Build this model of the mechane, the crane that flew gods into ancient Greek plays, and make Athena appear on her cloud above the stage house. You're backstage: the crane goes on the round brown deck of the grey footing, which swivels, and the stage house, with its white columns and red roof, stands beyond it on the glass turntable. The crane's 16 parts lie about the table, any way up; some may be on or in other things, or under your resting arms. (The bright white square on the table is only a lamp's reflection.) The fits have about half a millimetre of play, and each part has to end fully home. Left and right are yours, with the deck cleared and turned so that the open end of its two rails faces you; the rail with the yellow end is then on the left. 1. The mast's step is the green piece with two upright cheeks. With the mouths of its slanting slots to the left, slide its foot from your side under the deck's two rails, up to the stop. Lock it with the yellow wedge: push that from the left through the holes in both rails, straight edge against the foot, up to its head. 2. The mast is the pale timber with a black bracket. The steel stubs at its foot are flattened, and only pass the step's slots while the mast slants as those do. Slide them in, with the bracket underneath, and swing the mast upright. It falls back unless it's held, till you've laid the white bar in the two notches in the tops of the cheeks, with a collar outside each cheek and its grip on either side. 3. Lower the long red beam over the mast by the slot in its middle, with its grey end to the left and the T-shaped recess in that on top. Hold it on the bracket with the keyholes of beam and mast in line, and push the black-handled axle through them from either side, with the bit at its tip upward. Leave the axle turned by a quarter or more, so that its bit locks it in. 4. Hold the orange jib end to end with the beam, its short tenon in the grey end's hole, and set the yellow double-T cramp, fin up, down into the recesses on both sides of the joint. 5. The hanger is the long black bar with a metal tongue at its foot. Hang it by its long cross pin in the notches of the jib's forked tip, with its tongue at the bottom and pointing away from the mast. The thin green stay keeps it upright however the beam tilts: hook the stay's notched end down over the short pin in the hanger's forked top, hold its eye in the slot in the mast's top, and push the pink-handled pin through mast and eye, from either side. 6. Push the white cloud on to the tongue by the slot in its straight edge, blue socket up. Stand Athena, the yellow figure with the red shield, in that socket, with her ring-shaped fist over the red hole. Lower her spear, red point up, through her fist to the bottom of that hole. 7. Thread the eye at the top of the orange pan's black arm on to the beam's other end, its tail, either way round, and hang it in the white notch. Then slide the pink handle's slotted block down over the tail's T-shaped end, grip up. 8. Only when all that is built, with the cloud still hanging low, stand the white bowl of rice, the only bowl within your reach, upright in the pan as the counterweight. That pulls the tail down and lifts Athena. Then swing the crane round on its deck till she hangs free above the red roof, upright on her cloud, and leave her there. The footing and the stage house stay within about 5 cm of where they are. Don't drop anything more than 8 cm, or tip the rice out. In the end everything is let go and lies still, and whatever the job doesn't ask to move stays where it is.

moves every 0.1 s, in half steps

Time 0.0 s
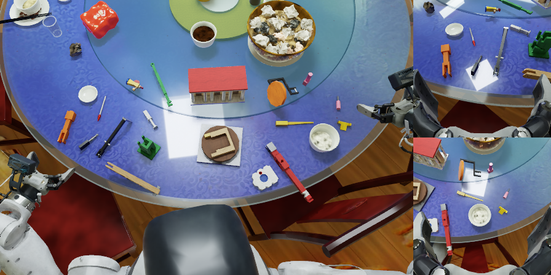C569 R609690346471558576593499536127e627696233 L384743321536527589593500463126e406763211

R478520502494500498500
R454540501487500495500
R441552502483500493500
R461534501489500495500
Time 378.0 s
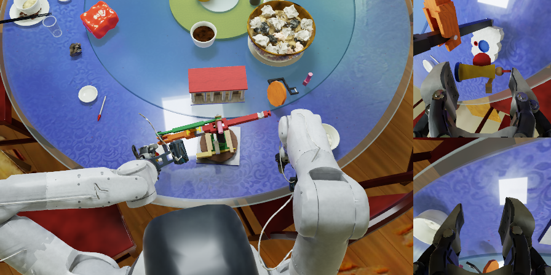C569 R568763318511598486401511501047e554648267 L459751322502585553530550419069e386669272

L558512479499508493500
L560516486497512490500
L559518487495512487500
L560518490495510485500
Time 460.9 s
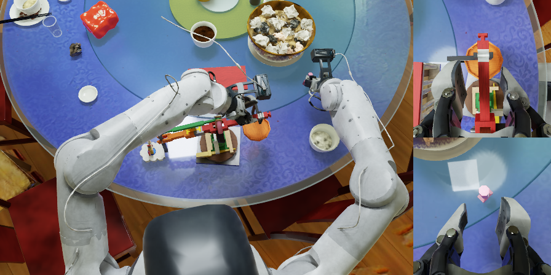C569 R595760402495571570600503505038e599689283 L536727350568573511516500401045e438662291

R504508510502500494500
R505506509
R506504502
hold
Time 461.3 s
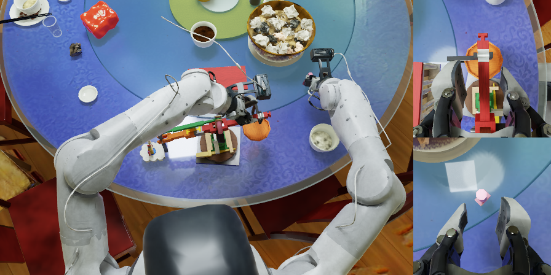C569 R595761404496570571600501504038e598690285 L536727350568573511516500401045e438662291

hold
hold
R498512510
R497520518
R496524520
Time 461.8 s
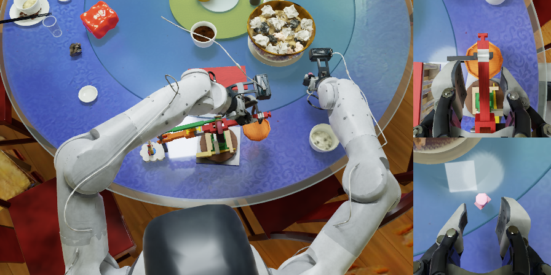C569 R595763406496570571600501505038e596692286 L536727350568573511516500401045e438662291

R498516514
R500512511
R498510510
R497512512
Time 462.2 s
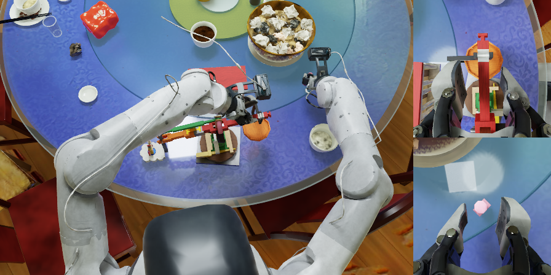C569 R595766408496570571600501505038e594695289 L536727350568573511516500401045e438662291

R498510510
R498510510
R498510510
R497510507
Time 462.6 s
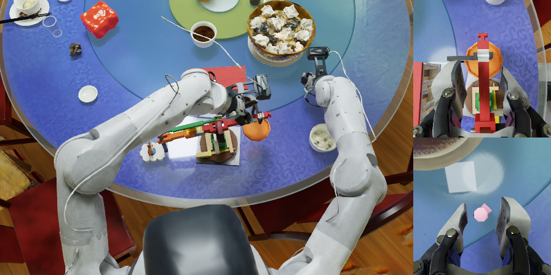C569 R595768410496570571600501505038e592697291 L536727350568573511516500401045e438662291

R498506504500500500462e486498507
R499500502500498500462e490494504
R504498502501498498475
R504496502500502500485
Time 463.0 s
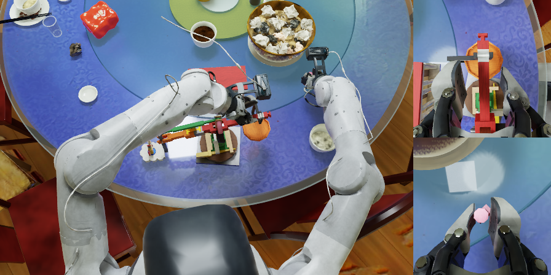C569 R595769410496570571600501505016e591697291 L536727350568573511516500401045e438662291

R500498500500502500485
R499498502500500500485
hold
hold
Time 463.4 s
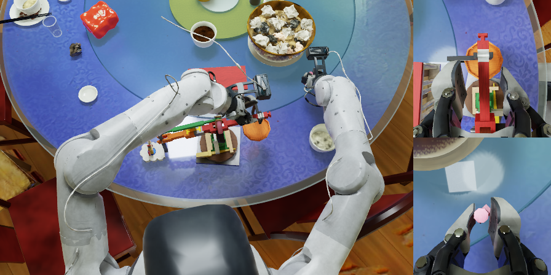C569 R595768410496571571600500505016e590697291 L536727350568573511516500401045e438661291

hold
hold
R500476500 L497494492514496497500
R500454500 L495488485530492495500
R501438503 L491488475534492497500
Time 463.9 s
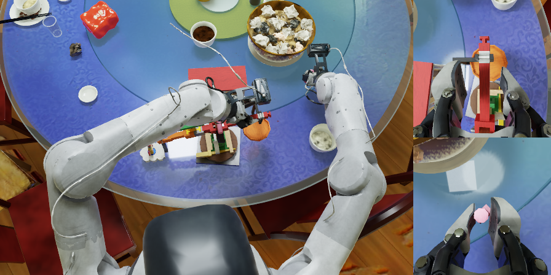C569 R595763410496571570600500505016e591694291 L536725349569568524520514403045e435657288

R502442501 L489492474531492498500
R482450482501490498490 L490494477527492498500
R462458465500482496490 L491494481522494498500
R453460457498478495490 L492494484522494500500e480492490
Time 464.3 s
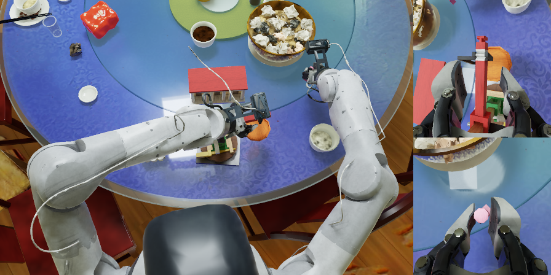C569 R590754406492571570599498514016e593686287 L535723346568560541526532409045e431651282

R468472472499484497490 L493498491513496499500e484498498
R471472471499484497490 L500496485512498496500
R464470461500480496490 L496492490519494497500
R455460458500478496490 L493494484520494499500
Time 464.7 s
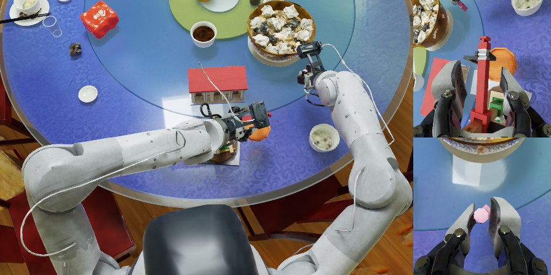C569 R582748399484572567596495527016e596679281 L535721343568553551531542415045e430650281

R471472471499486497490 L494498489513498499500
R471472471499486497490 L496498490513498499500
R462468461500480496490 L493494491520494499500
R453460457500476496490 L495494485522494498500
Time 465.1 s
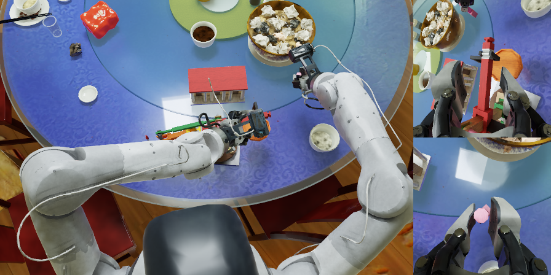C569 R574742392477573564591493540016e597674276 L534719342567545560535552422045e430648279

R471474471499486497490 L496500488513498499500e497502501
R473474472499486497490 L497504492e494506504
R462468461498480495490
R452458459500478496490
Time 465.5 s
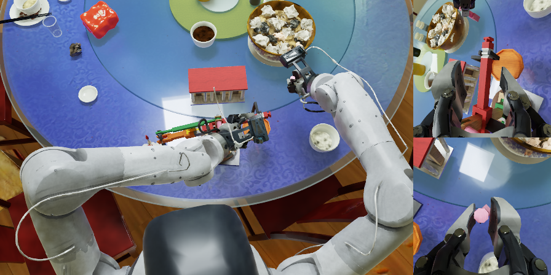C569 R567736385472575560585491552016e598669272 L534719340567542561535555424045e430648279

R468472474501486498490
R468474472502484496490
R460468460500480496490
R453458457500478496490
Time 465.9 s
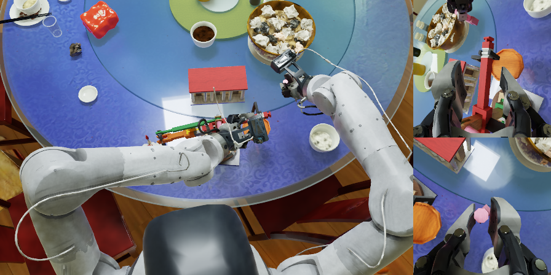C569 R559730378466576555577489562016e598666268 L533719340567542562535555424045e430648279

R469470474499484497490
R468472472500484496490
R461468464500480496490
R448458457500476496490
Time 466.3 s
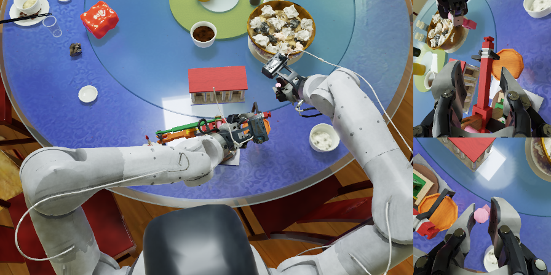C569 R552724371461578549568488572016e598663265 L533719340567542562535555424045e430648279

R468472472500486496490
R472476467501488498490
R473480456499486497490
R473476454501488498490
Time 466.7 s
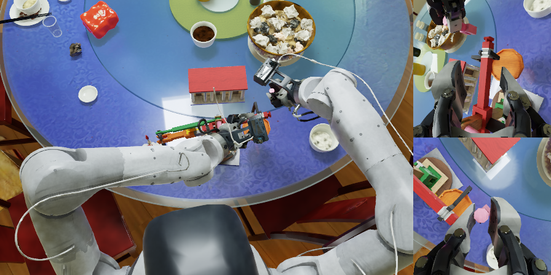C569 R546720364459579545560487579016e598660262 L533719340567542562535555424045e430648279

R477480462501490498490
R486488477500494500490
R493494480
R498498478
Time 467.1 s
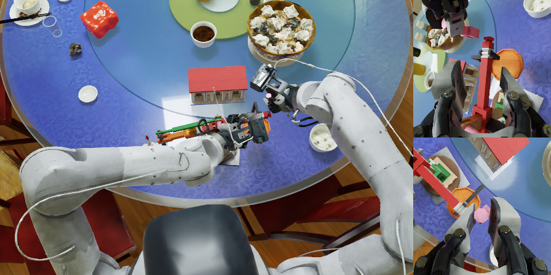C569 R543718358458579544557486581016e599659258 L533719340567542562535555424045e430648279

R500498478
R501500481
R501500483
R502500486
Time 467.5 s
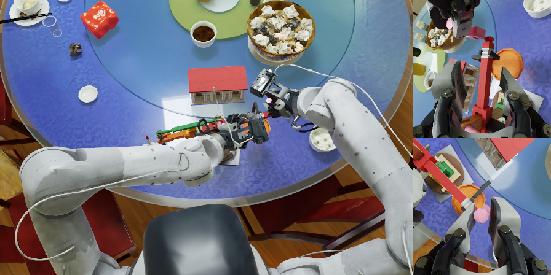C569 R543718355457579543557486581016e600659255 L533719340567542562535555424045e430648279

R501500487
R501500487
R501500487
R500498494
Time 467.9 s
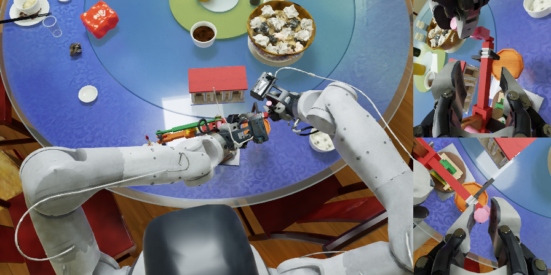C569 R543718353457579543557486581016e601659254 L533719340567542562535555424045e430648279

R501500498
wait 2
R502504501498496504490
R502510501497494507490
R503510503498498506490
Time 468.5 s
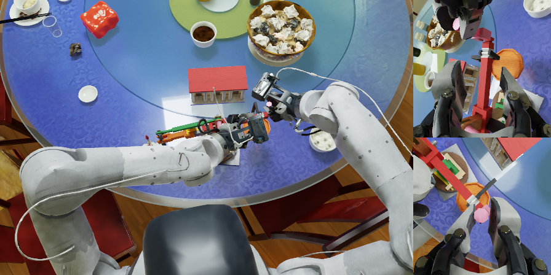C569 R543719352454579541555489583016e602660254 L533719340567542562535555424045e430648279

R502506501
R502506501
R504510502
R503510499
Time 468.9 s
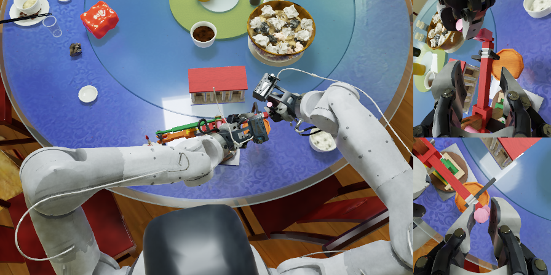C569 R544720353454579541556489582016e603661255 L533719340567542562535555424045e430648279

R501506498
hold
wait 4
R502506501
R502512501
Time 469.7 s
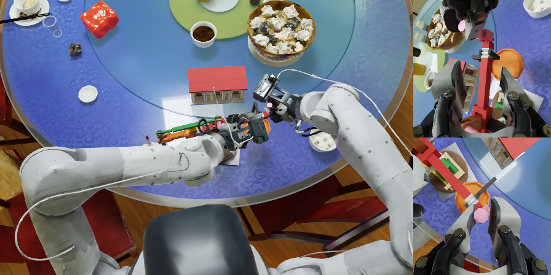C569 R544721353454578541556489582016e603661255 L533719340567542562535555424045e430648279

R502512501
R503512499
R503512499
R503514499
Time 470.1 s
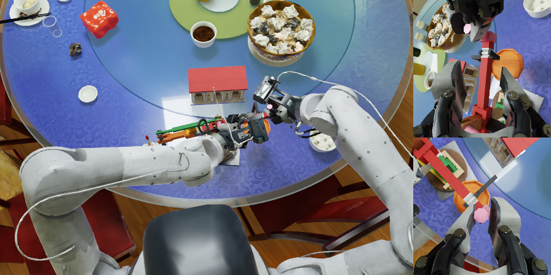C569 R545724353454578541556489582016e604662255 L533719340567542562535555424045e430648279

R502508501
hold
hold
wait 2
R500500500500498500516
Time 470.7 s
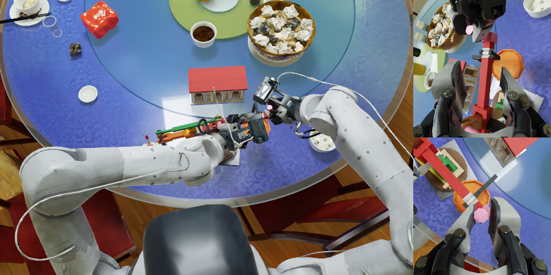C569 R545724353454579541555489583016e604662255 L533719340567542562535555424045e430648279

R500500500500498500516
R500500500500500500513
R499498502
hold
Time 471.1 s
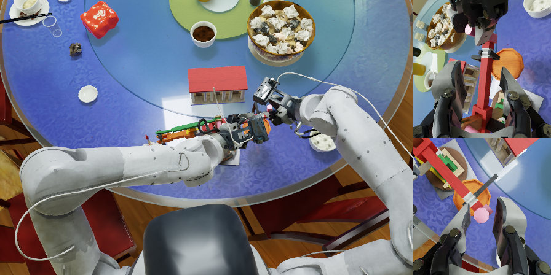C569 R545725353454579541555489583029e604662255 L533719340567542562535555424045e430648279

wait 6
R510484491
R520466482
R524456479
R525458480
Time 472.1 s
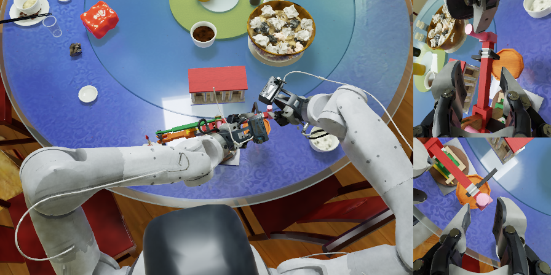C569 R548718349454579540555490583029e606662251 L533719340567542562535555424045e430648279

R538486475503500499500
R553514470503502497500
R556532463502502496500
R534520475
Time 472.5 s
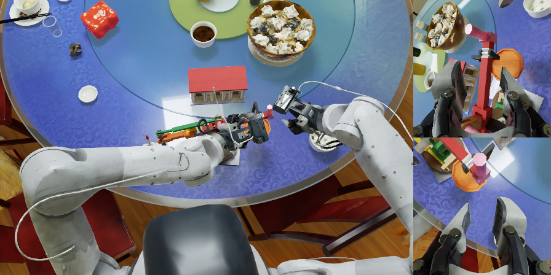C569 R558721344456579542556487582029e612666243 L533719340567542562535555424045e430648279

R531506476509506489500
R542500472517510475500
R540496465520510472500
R540496465520510472500
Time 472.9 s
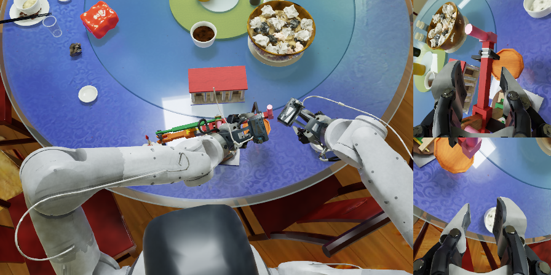C569 R567721339474580555558467575029e615668233 L533719340567542562535555424045e430648279

R540496465520510472500
R540496467520510472500
R534498469518510471500
R533498472518510471500
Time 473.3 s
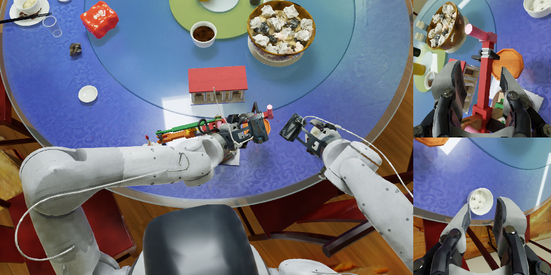C569 R576720333496574567554445563029e616670223 L533719340567542562535555424045e430648279

R527498483518506466500e498502473
R519498491516504466500e495494487
R506498502514500467500
R500496511513496464500
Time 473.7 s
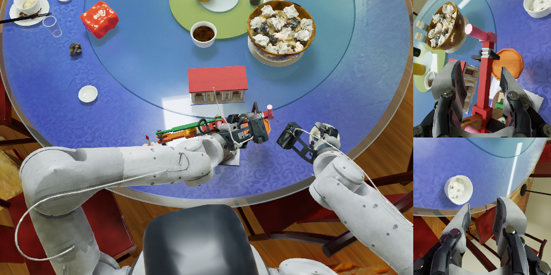C569 R580718333515563576540425554029e613667221 L533719340567542562535555424045e430648279

R496500516511496463500
R493502517509496463500
R492502519509496463500
R494500521509496463500
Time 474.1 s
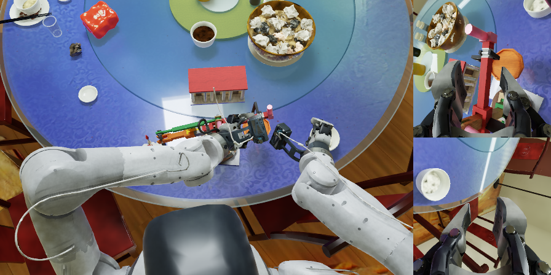C569 R580717338530550582517413547029e606658228 L533719340567542562535555424045e430648279

R494502521508494464500
R492504520508492464500
R492508519504490463500
R494510519502486464500
